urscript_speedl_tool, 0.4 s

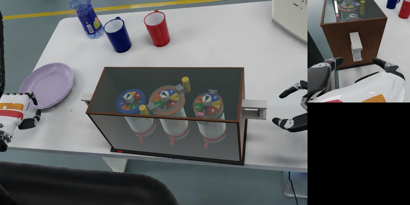R 124 561 373, -79 50 36, 41 0 91, 55, tips -7 93 205, -9 170 211, -16 119 145, -37 124 145, -55 128 144. L -551 668 565, 9 83 55, 4 -55 83, 20, tips -16 123 184, -11 172 184, 1 134 131, 21 141 129, 39 150 128. Camera 715, -20 77 60, 97 25 0

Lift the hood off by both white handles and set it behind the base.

speedl(in_tool([0.000, 0.000, 0.000, 0.00, 0.00, 0.00]), a=5) # right
rq_move(130) # right
set_thumb([0.000, 0.000, 0.000]) # right
set_index([0.000, 0.000, 0.000]) # right
set_middle([0.000, 0.000, 0.000]) # right
set_ring([0.000, 0.000, 0.000]) # right
set_little([0.000, 0.000, 0.000]) # right
speedl(in_tool([-0.195, -0.002, -0.115, 0.51, -0.94, -0.37]), a=5) # left
rq_move(149) # left
set_thumb([0.000, -0.013, 0.003]) # left
set_index([-0.001, 0.012, 0.005]) # left
set_middle([0.000, 0.000, 0.000]) # left
set_ring([0.000, 0.000, 0.000]) # left
set_little([0.000, 0.000, 0.000]) # left
